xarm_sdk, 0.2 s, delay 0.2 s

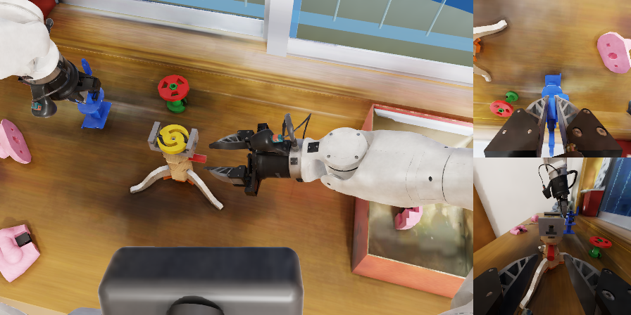R 412 30 108, 16 95 -28, 99 -17 0, 49. L 539 309 134, 26 -2 -97, 11 99 1, 10. Camera 0 -25 854, 49 2 -87, 2 -100 -1
right.set_servo_cartesian([411.8, 29.5, 107.9, 179.4, -73.6, 81.0])
right.set_gripper_position(508)
left.set_servo_cartesian([538.7, 309.0, 133.5, 179.6, 15.1, 173.6])
left.set_gripper_position(102)

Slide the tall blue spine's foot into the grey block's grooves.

right.set_servo_cartesian([414.0, 43.0, 104.5, 182.2, -74.9, 78.2])
right.set_gripper_position(514)
left.set_servo_cartesian([523.3, 301.4, 146.3, 179.7, 15.0, 176.4])
left.set_gripper_position(0)
